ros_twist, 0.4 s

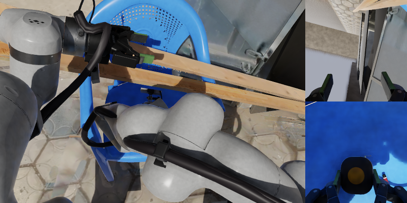R 467 -19 -14, 47 -12 -87, -21 -98 2, 62. L 429 -3 482, 0 -95 -30, 96 9 -28, 91. Camera -13 57 1024, 46 -8 -88, -9 -99 5

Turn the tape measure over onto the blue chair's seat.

right_twist: {linear: {x: 0.003, y: -0.001, z: -0.021}, angular: {x: 0.00, y: 0.00, z: 0.00}}
right_gripper: {position: 0.022}
left_twist: {linear: {x: 0.000, y: 0.000, z: 0.000}, angular: {x: 0.00, y: 0.00, z: 0.00}}
left_gripper: {position: 0.091}
